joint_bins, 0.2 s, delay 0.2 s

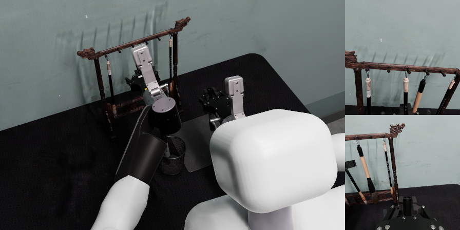R joints 45 46 -75 -114 63 -6 -66, 538 -155 230, 99 -1 -13, -2 -100 -5, 17. L joints -43 8 44 -85 -54 24 56, 652 23 271, 96 -2 -27, 2 -99 14, 7. Camera -249 264 1179, 60 -23 -76, -36 -93 -1

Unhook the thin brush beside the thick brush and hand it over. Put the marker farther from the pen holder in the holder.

117 104 129 142 96 125 118 0 130 127 121 121 122 126 129 0
